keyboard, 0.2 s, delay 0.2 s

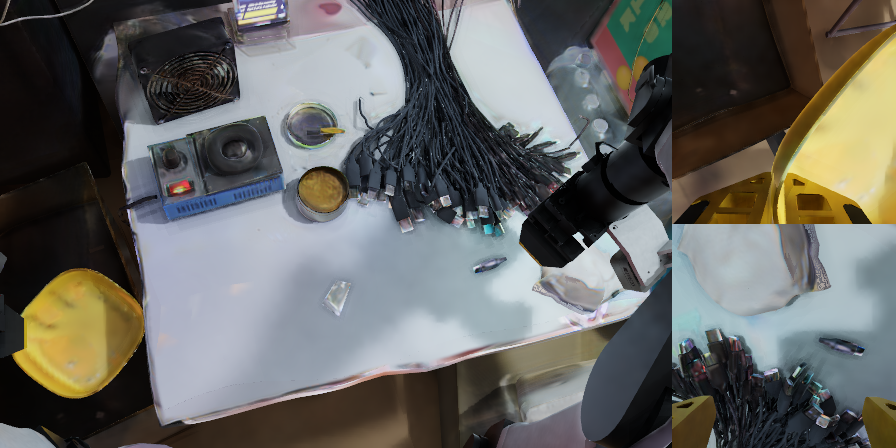R 296 612 290, -6 99 9, -75 1 -66, 74. L -335 754 183, 34 93 13, 92 -36 14, 3. Camera 711, 6 91 42, 100 -7 0

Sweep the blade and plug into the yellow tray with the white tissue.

R> d7 f1 s3 e2 L> d6 w1 x3
